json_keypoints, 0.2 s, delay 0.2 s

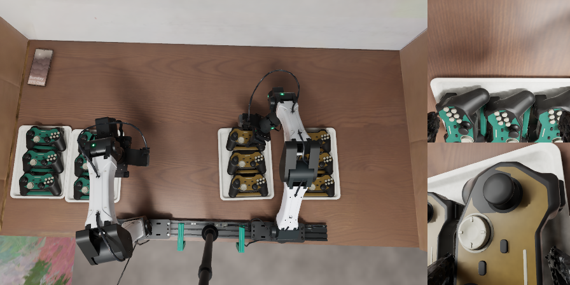R 356 -134 49, -34 57 -75, 92 5 -38, 67. L 252 313 145, 2 8 -100, -100 1 -2, 92. Camera 142 8 1147, 17 -1 -99, 2 -100 1
{"right": {"points": [396.8, -201.6, 139.2, 315.7, -135.7, 66.0, 396.0, -131.4, 32.6]}, "left": {"points": [249.8, 304.3, 264.8, 195.8, 313.8, 144.3, 307.6, 312.8, 146.0]}}

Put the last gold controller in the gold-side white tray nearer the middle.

{"right": {"points": [402.5, -199.3, 131.4, 336.0, -137.8, 49.2, 379.0, -134.2, 30.6]}, "left": {"points": [249.7, 304.3, 264.6, 195.8, 313.9, 144.1, 307.5, 312.8, 145.9]}}
